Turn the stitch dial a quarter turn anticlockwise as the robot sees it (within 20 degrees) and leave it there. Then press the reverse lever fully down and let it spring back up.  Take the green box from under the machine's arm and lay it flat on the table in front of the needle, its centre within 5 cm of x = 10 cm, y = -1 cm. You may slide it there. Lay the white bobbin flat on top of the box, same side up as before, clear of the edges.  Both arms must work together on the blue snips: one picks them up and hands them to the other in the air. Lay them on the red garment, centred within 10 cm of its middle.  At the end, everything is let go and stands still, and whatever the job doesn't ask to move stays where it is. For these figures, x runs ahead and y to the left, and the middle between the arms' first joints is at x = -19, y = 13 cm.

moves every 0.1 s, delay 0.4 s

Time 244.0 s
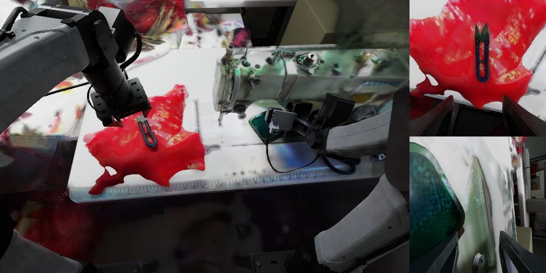C561 R560631348460550577503417555047 L459604320502600510591494542058

R469528447480494500500
R470523452483497499500
R467519452488497500500
R467514455494497502500
R478519460494500504500
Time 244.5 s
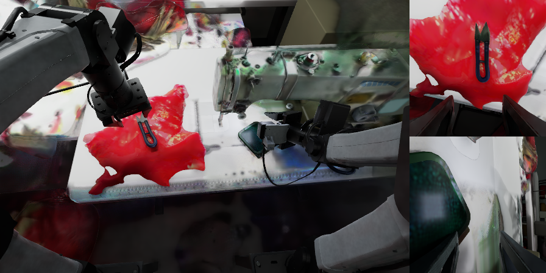C561 R549631336450554567494420560047 L459605320502600509591494542058

R487522466494503504500
R489525465489502502500
R486529459484500500500
R490521470488500499500
R495511482494500500500
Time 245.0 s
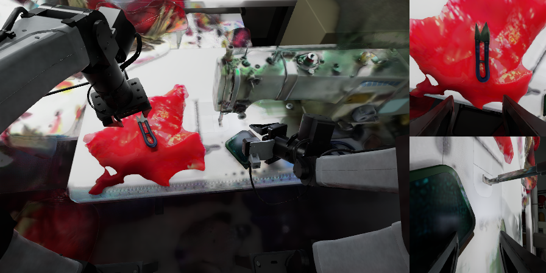C561 R538631325446551567492418556047 L459605320502600509591494542058

R500504493499501500500
R501497501503501500500
R507495498498505500500
R512494493493508501500
R514497488487512501500
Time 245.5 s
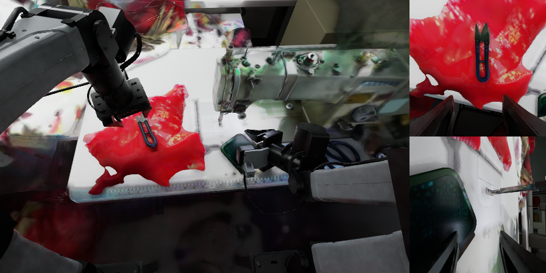C561 R534631322445549568491416554047 L459605320502600509591494542058

R513500486484515501500
R512497487484518501500
R512493488485521501500
R510489488485522502500
R511485490486523502500
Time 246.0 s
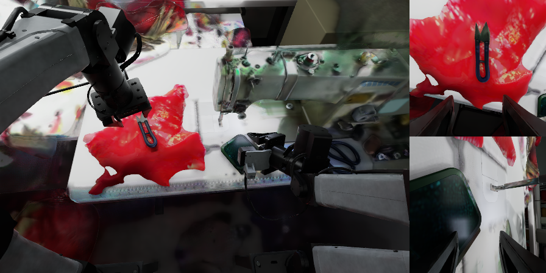C561 R536631319450555567495421561047 L459605320502600509591494542058

R511480493488524502500
R510476496489524502500
R509475496489524502500
R509475496490524502500
R504471501495518503500
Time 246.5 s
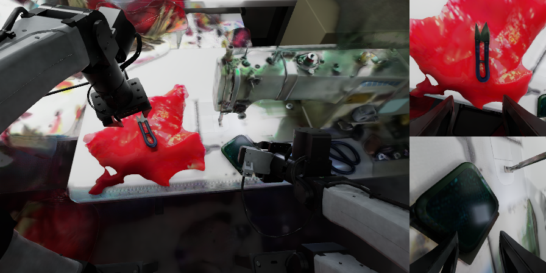C561 R539631310466571562514439578047 L459605320502600509591494542058

R500466508501513504500
R498469511504508503500
R498473512506505503500
R498477512507503503500
R498478513509502503500
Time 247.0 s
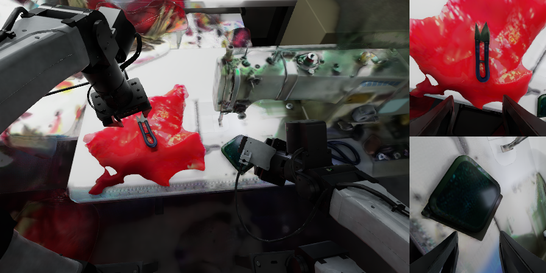C561 R540626307480581555533453582047 L459605320502600509591494542058

R497476515510501503500
R496476515510501503500
R496478514509500502500
R497484512507500502500
R498491507505500501500
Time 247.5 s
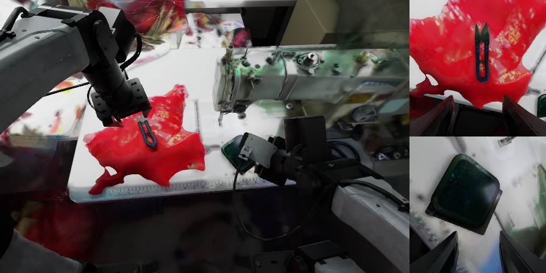C561 R541625306482583554536455582047 L459605320502600509591494542058

R499496503
R499498501
hold
R500502499
R501502499
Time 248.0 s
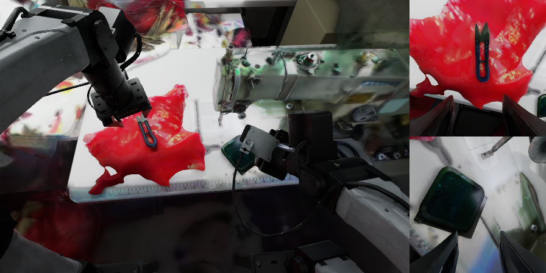C561 R540619310481577560538449577047 L459605320502600509591494542058

R501503499
R501503499
R501503499
R501503498
R501503498
R501503498
R501503498
R501503499
R500502499
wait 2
R508500498497507502500
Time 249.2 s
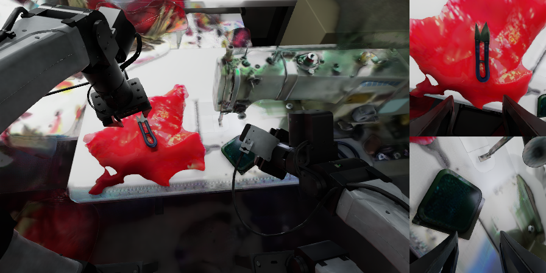C561 R540619310481577561538448577047 L459605320502600509591494542058

R516500496495514505500
R522499493494520507500
R525497492494524508500
R526495492494525509495
R527495492494526509495
R527494493494526509500
R526491495495526509500
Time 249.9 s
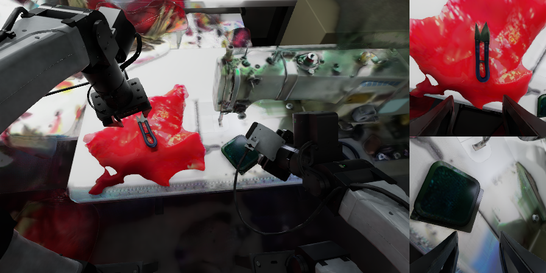C561 R545619309486578561552453572047 L459605320502600509591494542058

R526488497496526509500
R526487497496526509500
R527488497496526509500
R527489497496526509500
R528491497496526509495
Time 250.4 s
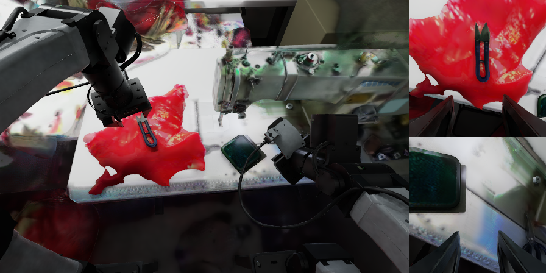C561 R555619307497582558577465554043 L459605320502600509591494542058

R528493497496526509495
R529494498495526509500
R529493499496526509500
R530494500496525509500
R531494500496525509500
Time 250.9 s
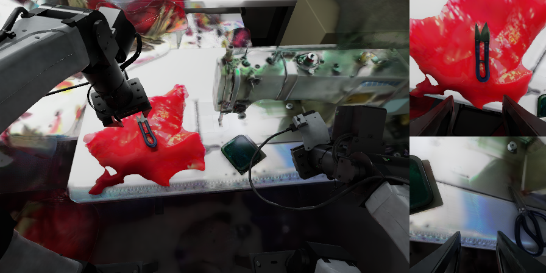C561 R565616306506584554592474529040 L459605320502600509591494542058

R531495500496525509500
R530496501496525509500
R530497501496525509500
R530498502495525509500
R531498502495525509500
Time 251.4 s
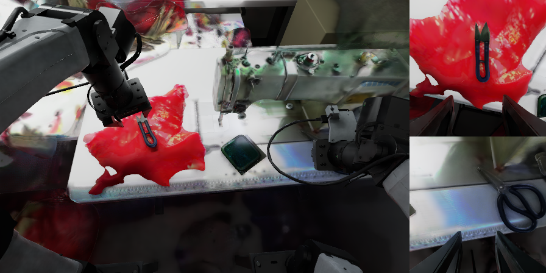C561 R580615306515588545599486494038 L459605320502600509591494542058

R531498502495525508500
R532499501495525508500
R532500500495525508500
R532501500495526509500
R531501500494526509500
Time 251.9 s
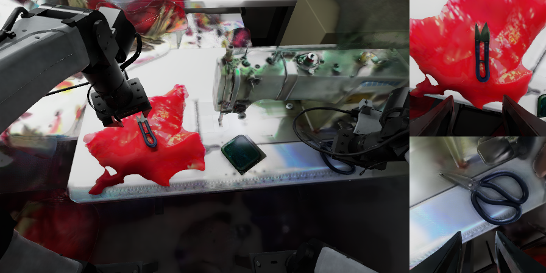C561 R593616307518592535593496463038 L459605320502600509591494542058

R531502500494526509500
R530502500494526509500
R530503499493526509495
R529504499493526509495
R528506499493526509500
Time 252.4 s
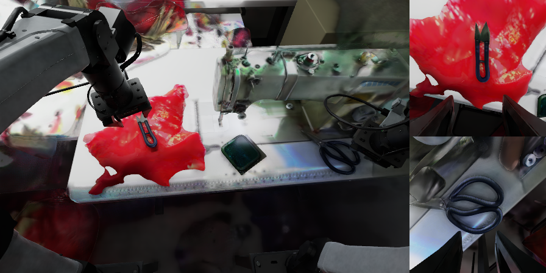C561 R607617309518595524576502435038 L459605320502600509591494542058

R526508498493526510500
R524510498492527510500
R523511498492527510500
R520513498492527510500
R518514497491527511500
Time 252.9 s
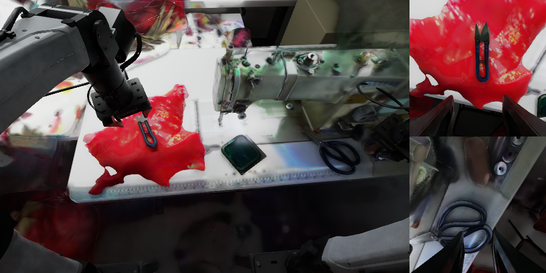C561 R621619312514598514552505414034 L459605320502600509591494542058

R516514497491526511500
R513514497491523511500
R507511495492519509500
R504508495494513507500
R502506495495509506500
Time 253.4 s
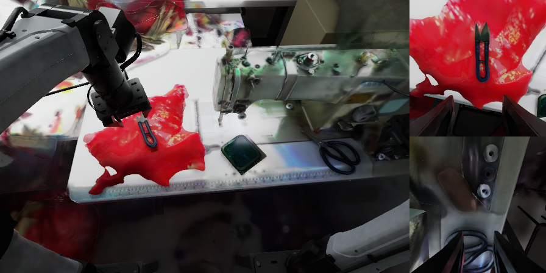C561 R633624315508600506521504402034 L459605320502600509591494542058

R503504497496506505500
R503505497497505504500
R502505497497504504500
R502506497497504504500
R503505499497504504500
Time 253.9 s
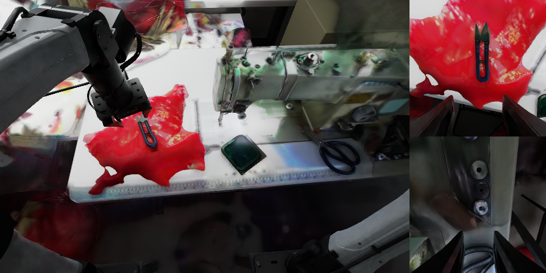C561 R639627316504600502505501400034 L459605320502600509591494542058

R501505498497503504500
R498504496497502504500
R495503494497501504500
R495503494497501504500
R495503494497501504500
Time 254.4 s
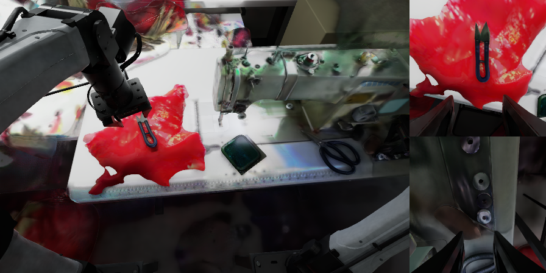C561 R641629317504600502501502400034 L459605320502600509591494542058

R495503494497501504500
R496502495497501504500
R497502497498500503500
R498500498
hold
hold
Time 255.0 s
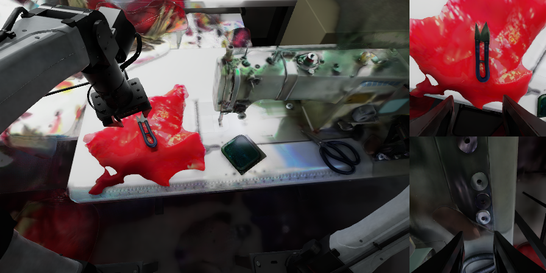C561 R641629316502600500500500400034 L459605320502600509591494542058

hold
hold
hold
hold
R502502501501507499500
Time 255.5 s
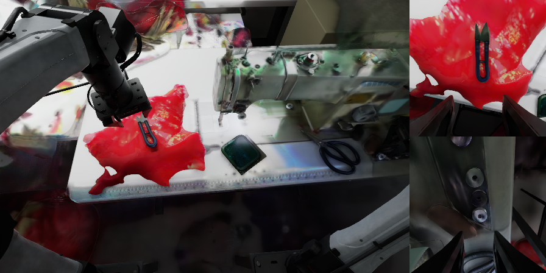C561 R640630315499600498499498400034 L459605320502600509591494542058

R504505501501514499500
R504507501501520499500
R505510501501524499500
R504513500501523499500
R504516499501522499500
R502518498500516500500
R501517498500511500500
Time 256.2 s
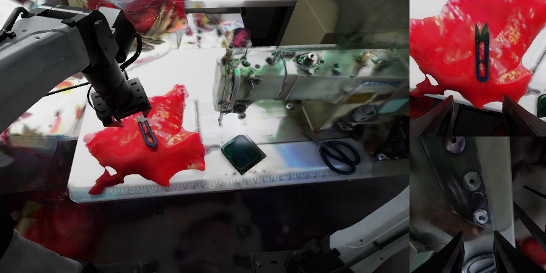C561 R642630315500600500485500401034 L459605320502600509591494542058

R500516499500507500500
R498515498499504501500
R497515498499503501500
R497515497
R496512497
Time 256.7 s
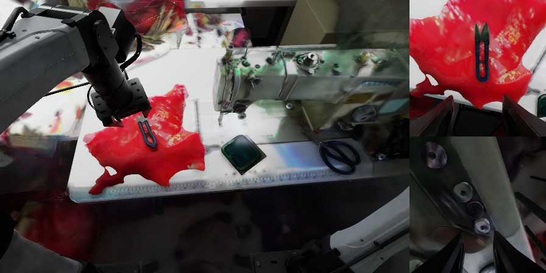C561 R643634315501600500468500405034 L459605320502600509591494542058

R497509498
R498507498
R498506498
R498506498
R498505498
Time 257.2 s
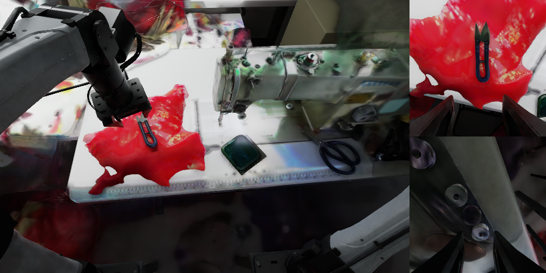C561 R642636315500600500466500406034 L459605320502600509591494542058

R499503499
hold
hold
hold
hold
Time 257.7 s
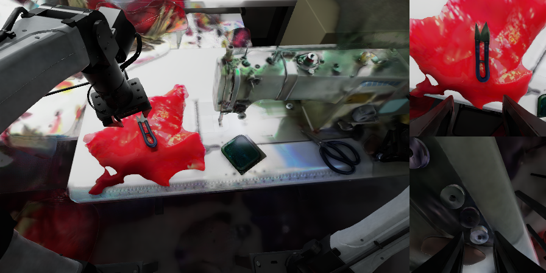C561 R642638314500600499465499406034 L459605320502600509591494542058

R500499500499499500475
R500499500499499500475
R500499500499499500487
R500499500499499500490
R500499500499500500490
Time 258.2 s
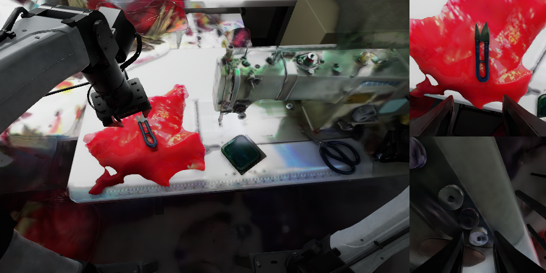C561 R642638314500600499465499406022 L459605320502600509591494542058

R501499500499500500490
hold
hold
R499486498500499500490
R497473497
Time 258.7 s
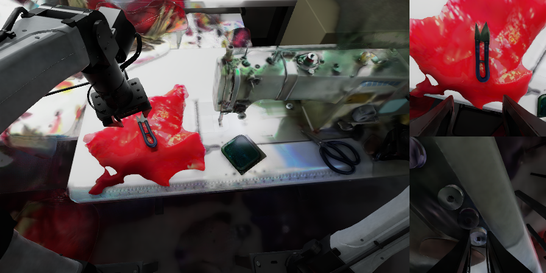C561 R642638314500600499465499406019 L459605320502600509591494542058

R490467503505495497490
R483463508510492494490
R472467504511490494490
R464471505512489494490
R460479506512489495490
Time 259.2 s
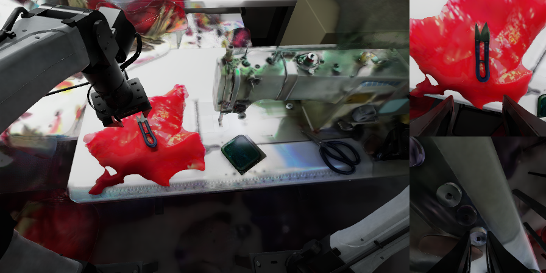C561 R641636313498600498465497406019 L459605320502600509591494542058

R473486507510492496490
R473488508510492497490
R471488508510492497490
R460488504510491497490
R469486507510493497490
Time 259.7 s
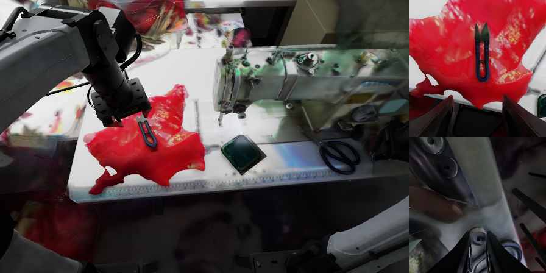C561 R626630311500600503475503403019 L459605320502600509591494542058

R471486509511493497490
R469488509511493497490
R460491506510492498490
R468489507509494498490
R469489509510495498490
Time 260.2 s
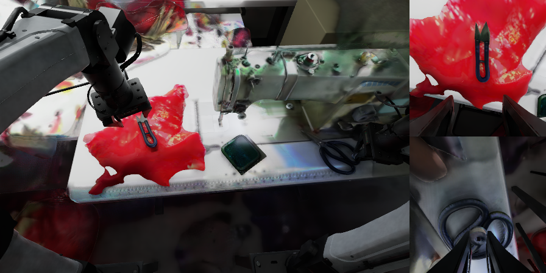C561 R614629311501600508484508402019 L459605320502600509591494542058

R467491508510495498490
R458492505510494498490
R468491506509496499490
R470490507510497499490
R468492508510496499490
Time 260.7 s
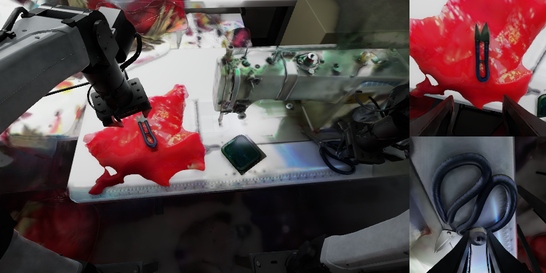C561 R600628311502599512494512401019 L459605320502600509591494542058

R458493505510494499490
R468492506509496499490
R470492507510497499490
R468493507510497498490
R460494505510495498490
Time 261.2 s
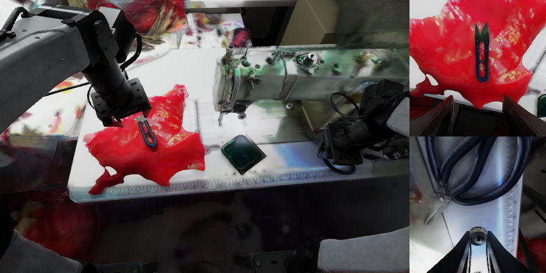C561 R584628311501599516505516401019 L459605320502600509591494542058

R471493506509497499490
R474492507510498499490
R470493506510497498490
R460494505510494498490
R471493505509496499490
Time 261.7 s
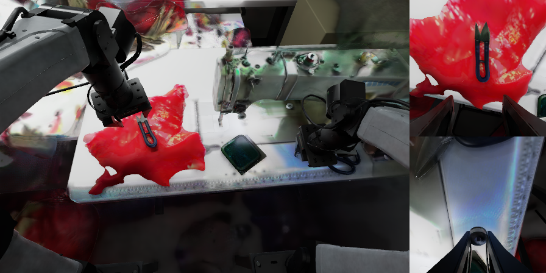C561 R568627312500598521515521403019 L459605320502600509591494542058

R474493506509498499490
R470494506509498499490
R460495505510496499490
R457497505509497501490
R463498505508499501490
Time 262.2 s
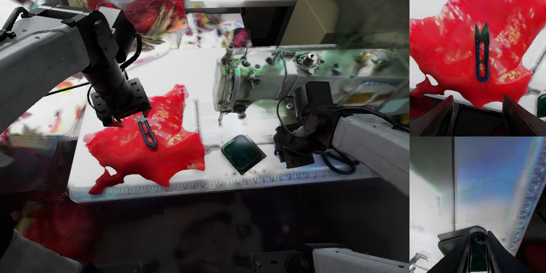C561 R556627312500597525522525406019 L459605320502600509591494542058

R471499506507501501490
R476502506506501501490
R480503508506501502490
R482502509506500502490
R485501509506500502490
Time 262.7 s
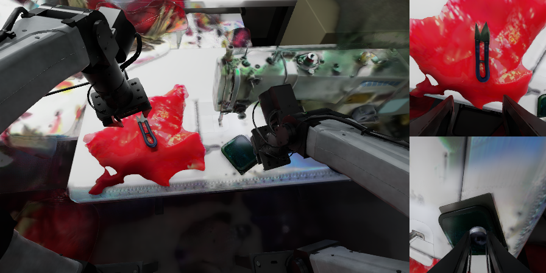C561 R540627312499595530532529410019 L459605320502600509591494542058

R487500508505499502490
R492501506504500501490
R495502505504500501490
R497504504503501501490
R498505503
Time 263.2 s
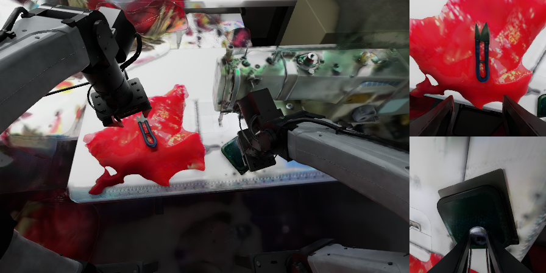C561 R534630313498595531533529410019 L459605320502600509591494542058

R499506501502500500490
R499504501
R499501502
R499500502503500501490
R499499502503500501490
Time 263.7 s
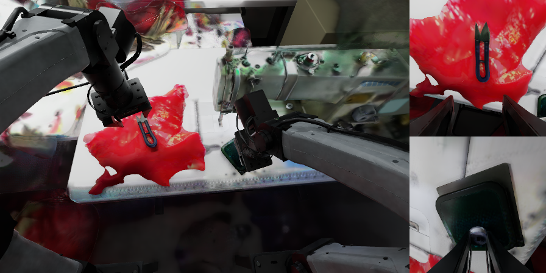C561 R533632313498595530533529410019 L459605320502600509591494542058

R499499502503500501490
R499499502503500500490
R499498502
R499497502
R499497502
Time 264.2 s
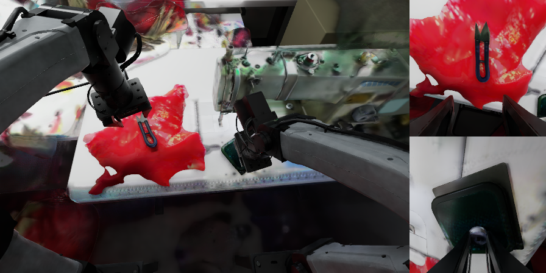C561 R533633313499595530533529410020 L459605320502600509591494542058

R500497501
R500497500
hold
hold
hold
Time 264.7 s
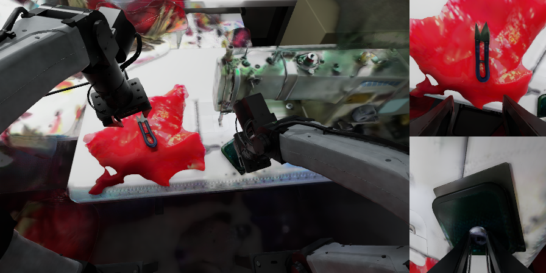C561 R532633313499595532533531411020 L459605320502600509591494542058

hold
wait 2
R500501499499500500515
R500501499499500500515
R500501499499500500511
hold
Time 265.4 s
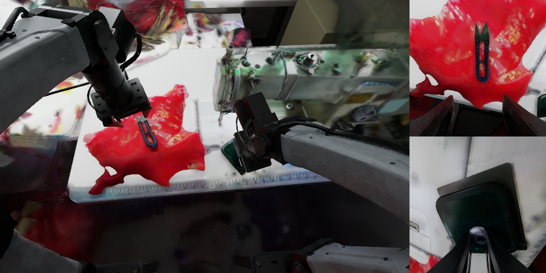C561 R532632314498594533533532411020 L459605320502600509591494542058

hold
hold
hold
hold
R503491493498500499500
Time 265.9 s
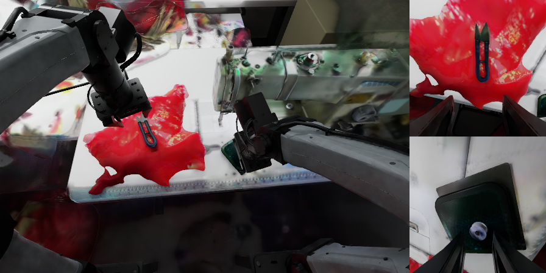C561 R533632313499595532533531411033 L459605320502600509591494542058

R506481485496501498500
R507463481501501499507
R507448481507501500507
R504447486511500501508
R502453491511500502505
R502473496507500501500
R502487499503501500500
R502494501
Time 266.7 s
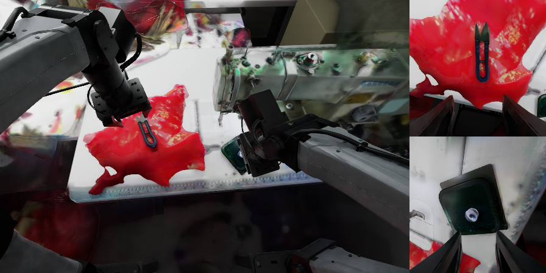C561 R534619307498593537533535412041 L459605320502600509591494542058

R501495502
R500495503
R499495504
R499494504
R499495504
